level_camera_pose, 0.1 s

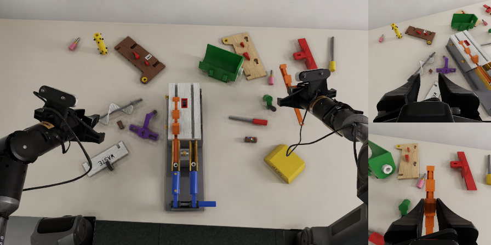R 327 762 418, -13 68 72, 99 2 17, 19. L -234 622 271, 25 75 62, 93 0 -38, 33. Camera 840, -1 93 38, 100 1 0
R582691355487568572599502517019 L442655318525575562593500462033

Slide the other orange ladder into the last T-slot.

R577683364491565575599502511006
